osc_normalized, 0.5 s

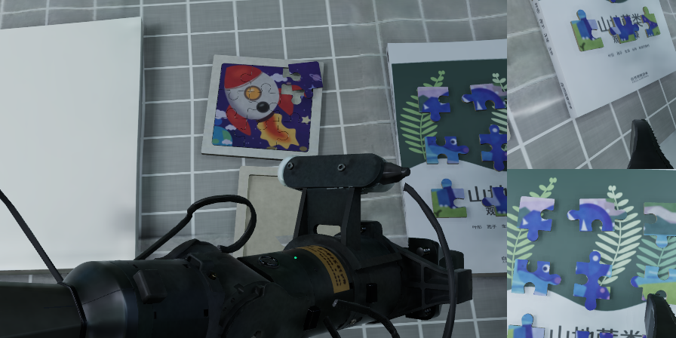R 315 -241 74, 46 7 -88, 9 -100 -3, 14. L 188 -105 100, 35 -69 -64, -30 -73 62, 32. Camera -25 19 711, 43 2 -90, 1 -100 -2

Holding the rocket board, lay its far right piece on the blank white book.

[0.101, 0.206, 0.043, 0.018, -0.278, 0.215, 0.70, 0.406, 0.145, 0.002, 0.331, 0.128, 0.114, 0.30]
